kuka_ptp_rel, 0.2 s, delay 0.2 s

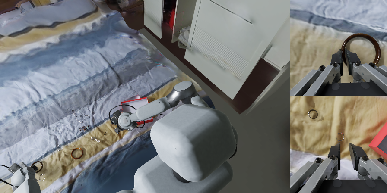R joints 4 68 -68 90 126 -21 62, 491 31 52, 31 8 -95, 25 -97 0, 19. L joints 18 -27 36 -59 -96 32 -14, 564 611 28, 44 17 -88, 36 -93 0, 7. Camera -45 176 1228, 47 -32 -82, -56 -83 0

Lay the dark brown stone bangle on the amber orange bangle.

R: PTP_REL {A1 -0.30, A2 0.75, A3 -0.07, A4 -0.79, A5 -0.12, A6 0.09, A7 -0.07}
R: GRIP(18.7)
L: PTP_REL {A1 -1.51, A2 0.22, A3 2.57, A4 0.00, A5 -1.00, A6 -0.59, A7 0.13}
L: GRIP(0.0)
